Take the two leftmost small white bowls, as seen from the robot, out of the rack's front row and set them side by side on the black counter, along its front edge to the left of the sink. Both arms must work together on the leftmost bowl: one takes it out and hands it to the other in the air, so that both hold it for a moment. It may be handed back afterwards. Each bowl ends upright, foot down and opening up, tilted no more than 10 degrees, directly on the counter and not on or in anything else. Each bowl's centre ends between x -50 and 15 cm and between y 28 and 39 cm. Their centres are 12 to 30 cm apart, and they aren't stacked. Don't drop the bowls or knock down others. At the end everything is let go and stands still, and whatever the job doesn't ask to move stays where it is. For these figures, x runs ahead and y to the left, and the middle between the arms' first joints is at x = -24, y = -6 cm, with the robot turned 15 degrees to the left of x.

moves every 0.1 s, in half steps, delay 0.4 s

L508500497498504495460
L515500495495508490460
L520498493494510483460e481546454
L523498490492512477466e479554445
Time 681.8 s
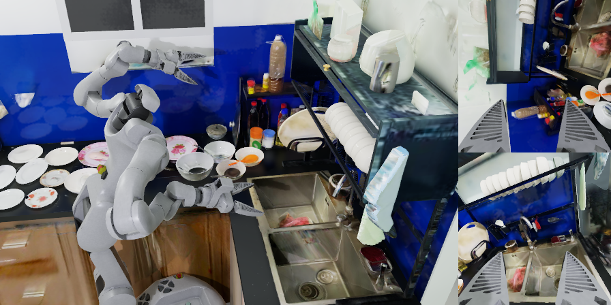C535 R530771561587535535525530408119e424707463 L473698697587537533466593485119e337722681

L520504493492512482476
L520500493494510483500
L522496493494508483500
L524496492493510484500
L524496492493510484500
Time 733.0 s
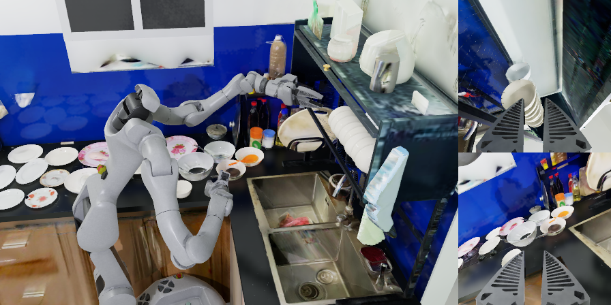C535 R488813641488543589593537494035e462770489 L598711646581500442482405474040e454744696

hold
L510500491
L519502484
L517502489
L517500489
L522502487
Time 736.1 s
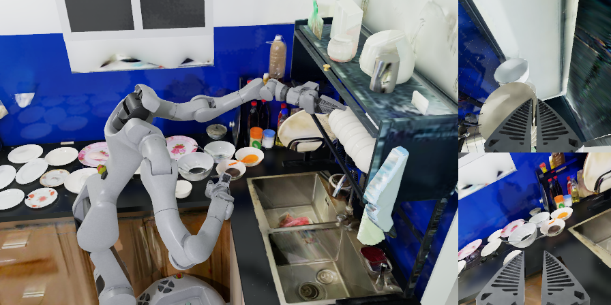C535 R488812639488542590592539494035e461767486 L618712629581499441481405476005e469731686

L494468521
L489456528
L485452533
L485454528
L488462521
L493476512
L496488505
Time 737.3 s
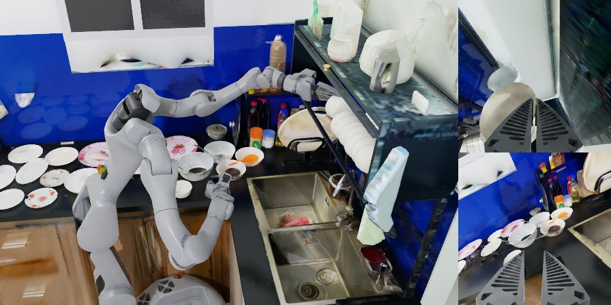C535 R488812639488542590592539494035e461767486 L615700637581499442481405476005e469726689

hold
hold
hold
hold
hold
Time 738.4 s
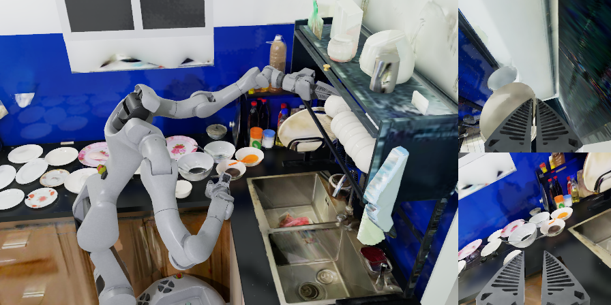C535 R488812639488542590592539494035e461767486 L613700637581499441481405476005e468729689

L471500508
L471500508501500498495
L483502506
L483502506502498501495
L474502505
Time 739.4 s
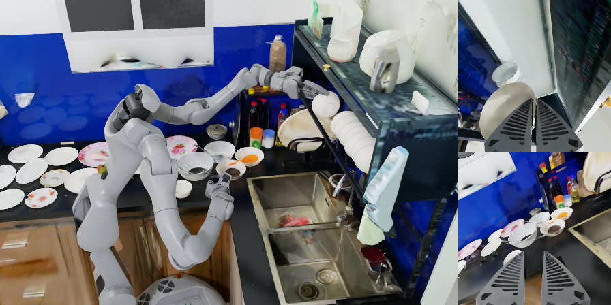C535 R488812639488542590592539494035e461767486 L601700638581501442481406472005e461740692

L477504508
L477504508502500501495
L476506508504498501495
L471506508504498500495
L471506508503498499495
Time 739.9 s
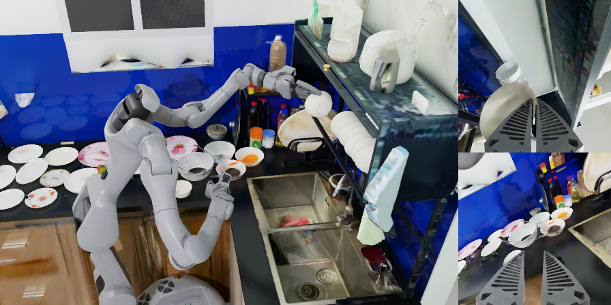C535 R488812639488542590592539494035e461767486 L594700640582502443481407469005e457745693

L473508509503498499495
L474506507504500500495
L471506508504500500495e470500523
L472506506504498500495e466500526
L475510510504498500495
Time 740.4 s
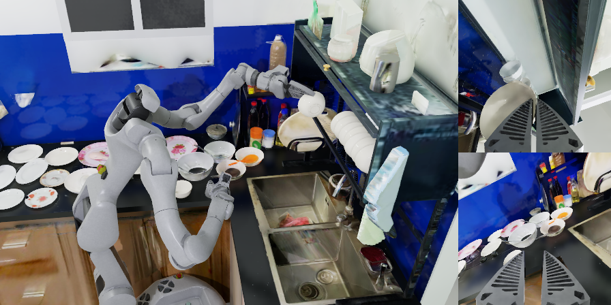C535 R488812639488542590592539494035e461767486 L587702641583504444481408466005e452748695

L476512508504498500495
L474512507
L472512506504498500495e464500520
L473512509e462494526
L473512509504498500495
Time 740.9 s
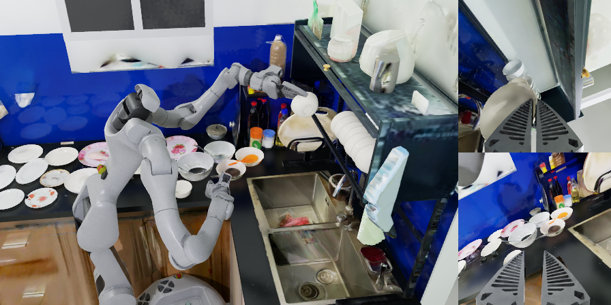C535 R488812639488542590592539494035e461767486 L580703643583505445480410462005e446750699

L474512507504498500495
L474510507504498500495
L476514508504500500495e466496517
L476516508504500500495e462494520
L477518508504498500495
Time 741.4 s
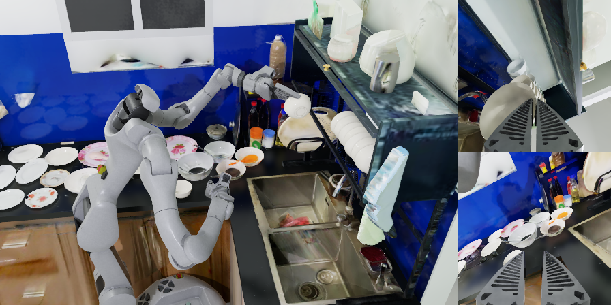C535 R488812639488542590592539494035e461767486 L573706645584507446480412458005e438751702

L476518506504498500495
L476516508
L476518508504498500495
L475518503e463496513
L478516502504500500495e464492514
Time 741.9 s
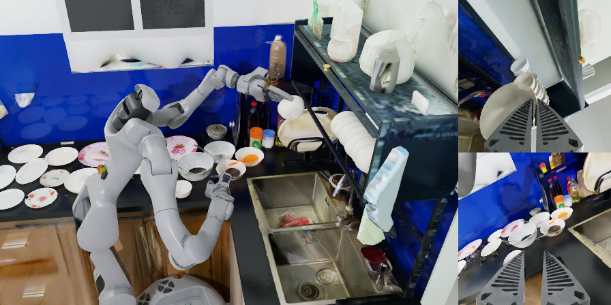C535 R488812639488542590592539494035e461767486 L567709646584509447480414453005e431751705

L482518508504498500495
L481520505504498500495
L481524504504498500495
L480524503506500500495
L479526505506500500495
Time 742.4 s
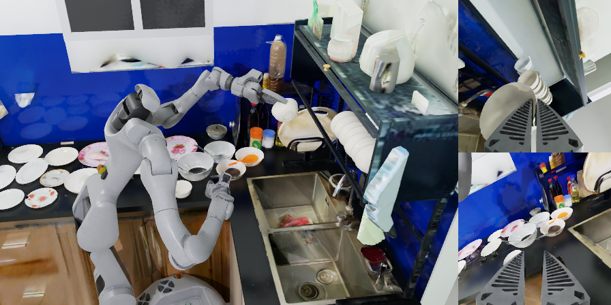C535 R488812639488542590592539494035e461767486 L561713648585510449480416450005e423752707

L481524505505498498495
L480526503504498500495
L483524500
L484524502504500500495
L485524505507500498495
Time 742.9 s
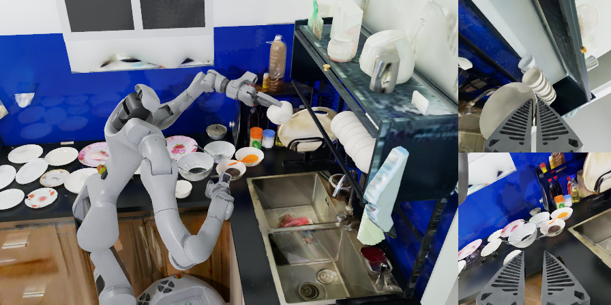C535 R488812639488542590592539494035e461767486 L556718650586512451480419445005e417754707

L484528502
L484528502504500500495
L484528502504498500495
L484528502504498500495
L483528500504500500495
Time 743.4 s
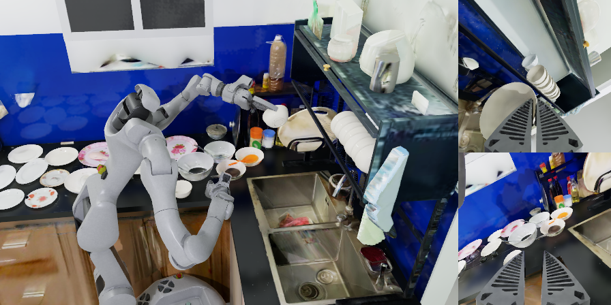C535 R488812639488542590592539494035e461767486 L552724651587513452480421442005e411756706

L485528501504500500495
L485528501504500500495
L484526502504500500495e472504495
L484526502504500500495e472504495
L484528502504498500495
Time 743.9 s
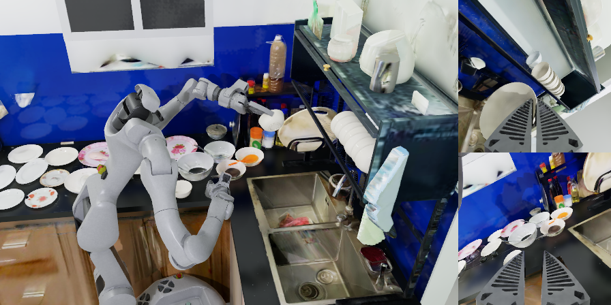C535 R488812639488542590592539494035e461767486 L549730652588515454480424438005e405759704

L485530501504500500495
L483528500504500500495
L484526502
L485526501504500500495
L484528502
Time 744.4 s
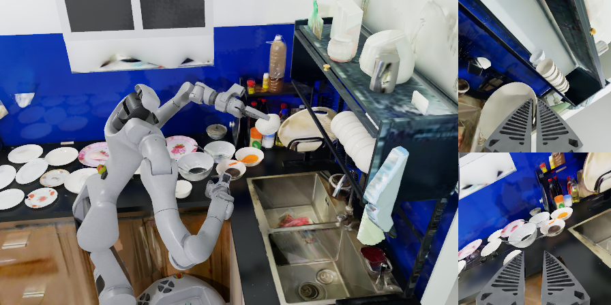C535 R488812639488542590592539494035e461767486 L545736654588516456480427435005e399761702

L483526500504500500495
L485528501504498500495
L485526501504498500495
L483526500504500500495
L482526502
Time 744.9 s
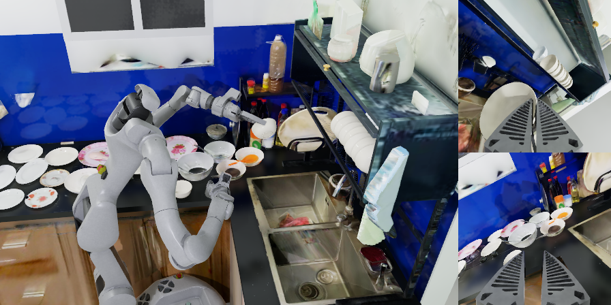C535 R488812639488542590592539494035e461767486 L541743655589517457480430431005e393764699

L484528502503500499495
L484528502504498500495
L483526500504500500495
L483526500504500500495
L485526501504500500495
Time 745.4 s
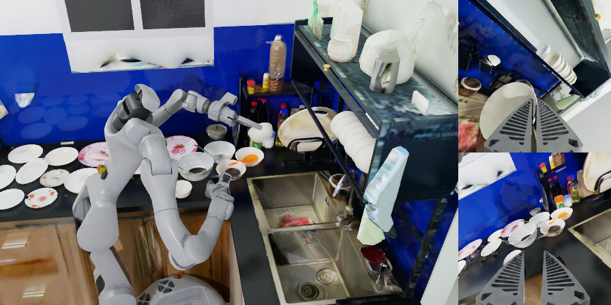C535 R488812639488542590592539494035e461767486 L538749656589518459481433428005e387766695

L485526501504500500495
L484526502503498499495
L483526500503498499495
L483526500504500500495e470496488
L484524502e471492491
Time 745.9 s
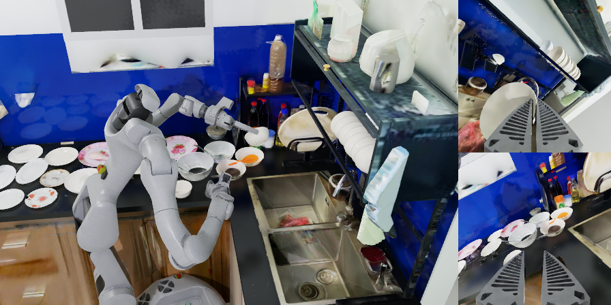C535 R488812639488542590592539494035e461767486 L534756658590520461481437425005e382768691

L485524505504498500495
L486524503
L486522503503500499495
L485522505504500500495
L485522505
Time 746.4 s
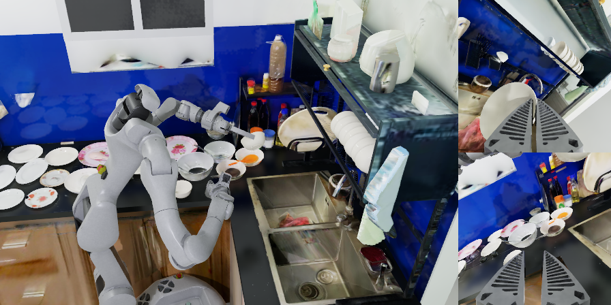C535 R488812639488542590592539494035e461767486 L530762659590521463481440422005e375769687

L486520503504498500495
L485522505
L486520503504500500495
L485522505
L486520503504500501495
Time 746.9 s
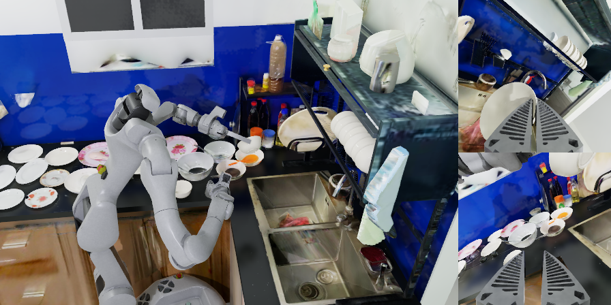C535 R488812639488542590592539494035e461767486 L526769660590523464482444419005e370768684

L486522503504498501495
L486522503504500500495
L485522505504500501495
L485522505504500501495
L485524505506500502495
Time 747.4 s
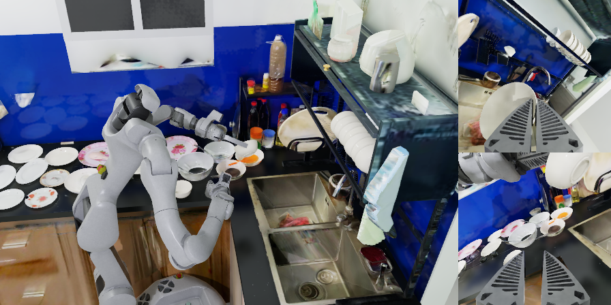C535 R488812639488542590592539494035e461767486 L522775661590525466483447417005e364767682

L486522503
L484520502504500501495
L481520504506500502495
L482518502506500500495
L480518501504500500495
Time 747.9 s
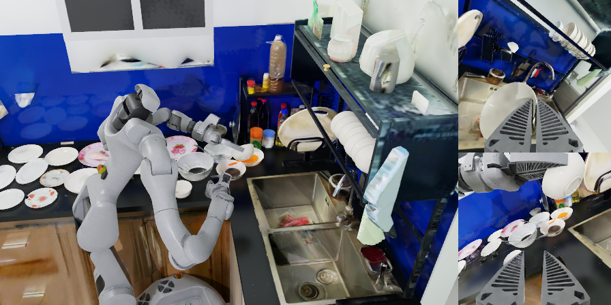C535 R488812639488542590592539494035e461767486 L518782662590528467484450415005e360764680

L480518501504500501495
L480520501504500501495
L482518502504500501495
L485516501504500501495
L483512500504500500495
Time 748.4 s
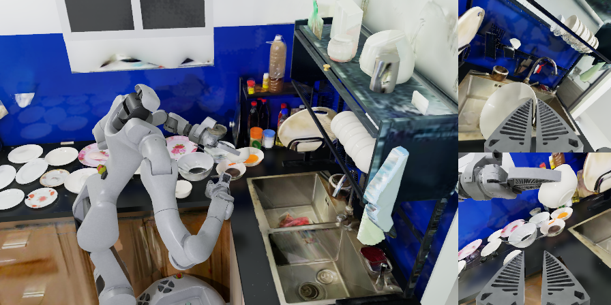C535 R488812639488542590592539494035e461767486 L514787663590531468485454413005e355762678

L478512500504500500495
L475512499504498501495
L475514499506500502495
L475514499
L477514500504500501495
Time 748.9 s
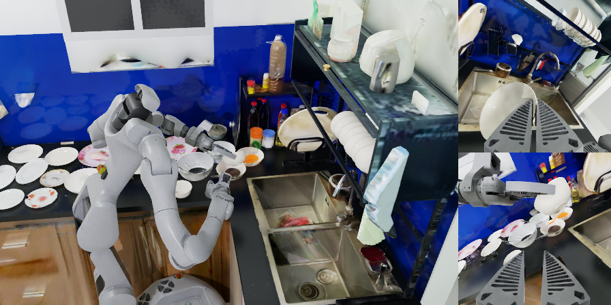C535 R488812639488542590592539494035e461767486 L509792664589534470486457411005e351759676

L477514498506498502495
L480510497
L477508498504500500495
L475508499
L474508496504500501495
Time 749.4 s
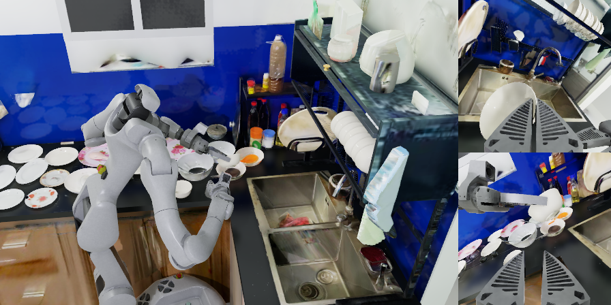C535 R488812639488542590592539494035e461767486 L502797664588538472488461409005e345754673

L474508496506500502495
L474508496
L474508496504500501495
L473510498506500502495
L474508496
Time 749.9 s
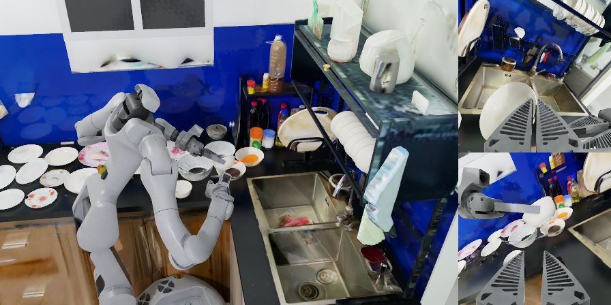C535 R488812639488542590592539494035e461767486 L497799664588540474488464407005e340750670

L474508496504500501495
L473508498
L474508496504500500495
L473508498506500500495
L472508494504500501495
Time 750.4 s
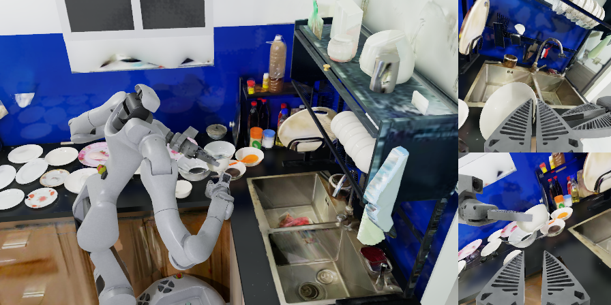C535 R488812639488542590592539494035e461767486 L490802663587543475489468406005e336744666

L472508494504500501495
L474508496504500501495
L474508494504500501495
L474508494504500501495
L472508494504500501495
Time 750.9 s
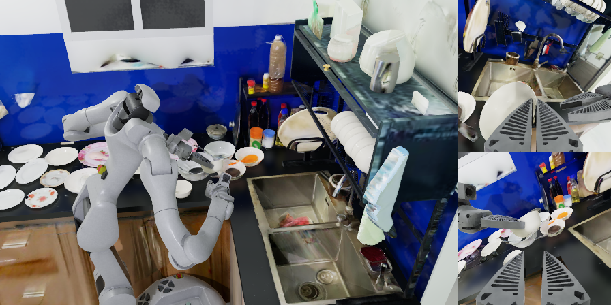C535 R488812639488542590592539494035e461767486 L483805663586545478490472404005e332739662

L472508494504500501495
L472508494504500501495
L475508492504500500495
L475508492504500500495
L472510495504500501495
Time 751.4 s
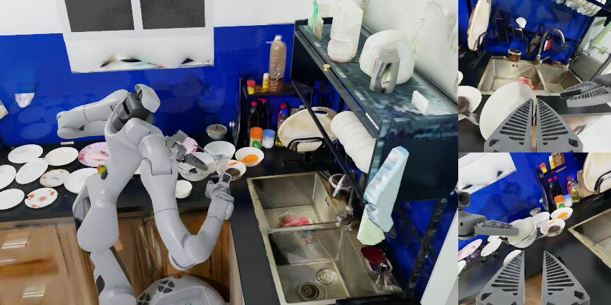C535 R488812639488542590592539494035e461767486 L476808663586548480491476403005e328733658

L472510495
L472510494504500501495
L472510495
L472510495504500501495
L472512495506500502495
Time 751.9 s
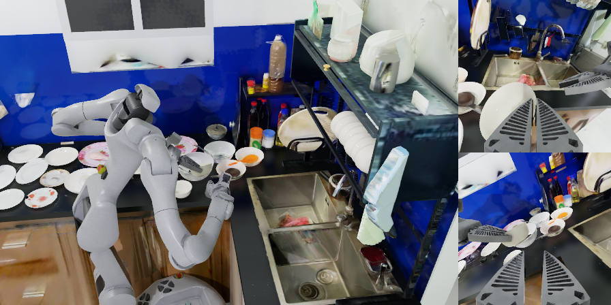C535 R488812639488542590592539494035e461767486 L469810662585550482491480402005e326727654

L472510494
L474510496504500501495
L474510496504500501495
L472510495504500501495e496484477
L472510495504500501495e497484475
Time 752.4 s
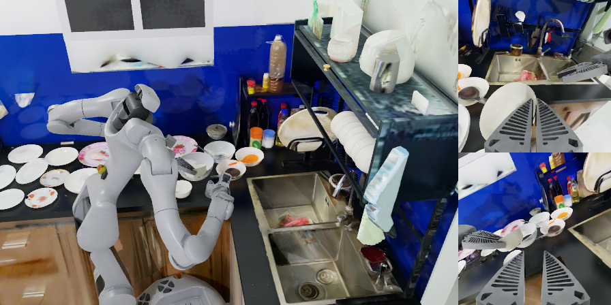C535 R488812639488542590592539494035e461767486 L462813662584552485492484402005e324722650

L474510496504498501495
L472510495504500501495
L472510495504500501495
L472510495506500502495
L474510496
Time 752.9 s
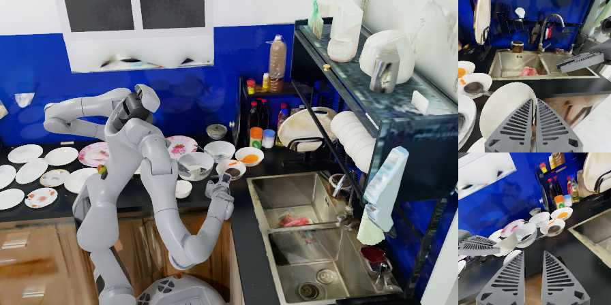C535 R488812639488542590592539494035e461767486 L455816661583554487492488401005e323718646

L474510496504500501495
L474510496504500501495
L472510495504500501495
L472510495506500502495
L474510494
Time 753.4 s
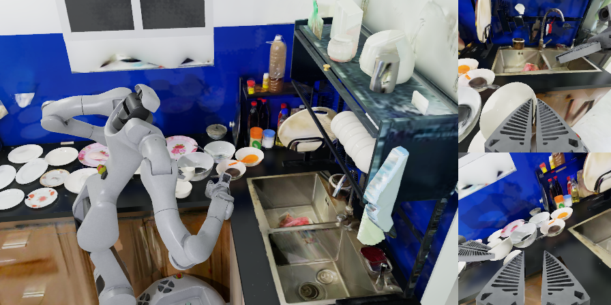C535 R488812639488542590592539494035e461767486 L448819661582556490493492401005e322714643

L474510496504498501495
L474510496506498502495
L473510498
L473510498504500500495
L474510496506500502495
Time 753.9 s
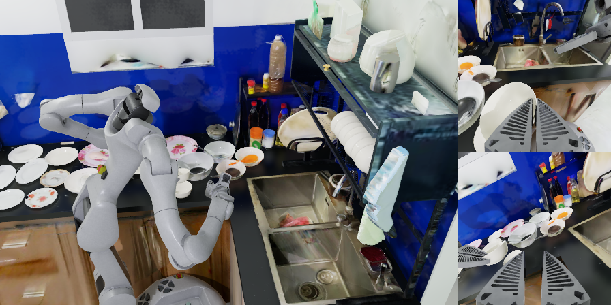C535 R488812639488542590592539494035e461767486 L441822660581558492493496400005e322711640

L474510494
L474510496504500501495
L473510498506500500495
L475510499
L475512499504500501495
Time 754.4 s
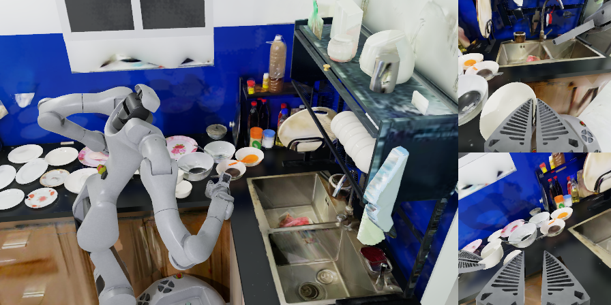C535 R488812639488542590592539494035e461767486 L434825660580560495493500400005e322708636

L475512497506500502495
L475510497
L477508498504500501495
L478512500506500502495
L480514503506500502495
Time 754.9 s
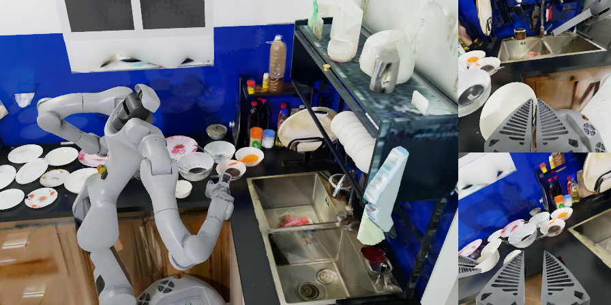C535 R488812639488542590592539494035e461767486 L428828660579562498493505400005e323707634

L480514503506500500495
L480514503506498500495
L481514504504498500495
L481514504504500500495
L486512503506500502495
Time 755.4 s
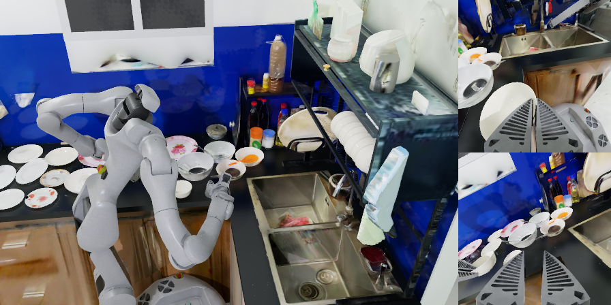C535 R488812639488542590592539494035e461767486 L421832660577564500493509401005e323707632

L487514506506500502495
L486516509506500500495
L487518512506500500495
L489518513508500501495
L487518512508500501495
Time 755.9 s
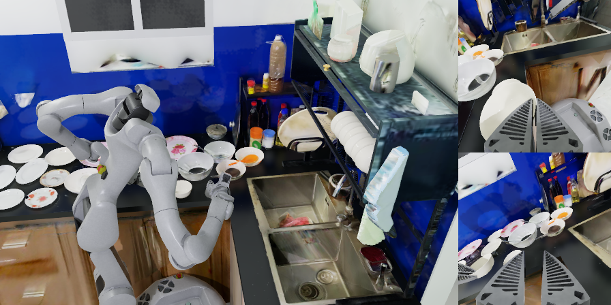C535 R488812639488542590592539494035e461767486 L416836661576565504493514401005e323708630

L489514511506498500495
L491516512506498502495
L492518514506500502495
L490520515506500500495
L490522515506500500495
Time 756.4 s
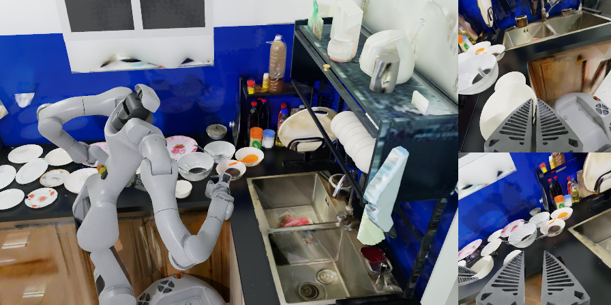C535 R488812639488542590592539494035e461767486 L411841664574566508493519402005e323711629

L496516511506500500495
L496514511506500500495
L493516512506500500495
L492518514
L496516511504500501495
